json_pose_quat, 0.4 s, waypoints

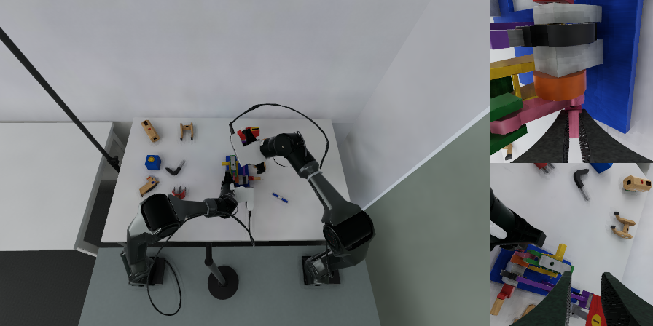R 324 -33 265, 30 59 -75, 74 36 57, 26. L 326 18 42, 74 3 -67, -67 -3 -74, 11. Camera -120 -36 980, 50 -1 -87, 0 -100 1
{"right": {"position": [0.324, -0.033, 0.265], "rotation": [0.010, -0.443, -0.824, -0.353], "gripper": 0.026}, "left": {"position": [0.326, 0.018, 0.042], "rotation": [0.292, -0.662, 0.631, -0.279], "gripper": 0.011}}

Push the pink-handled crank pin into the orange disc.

{"left": {"position": [0.326, 0.012, 0.044], "rotation": [0.286, -0.662, 0.633, -0.283], "gripper": 0.000}}
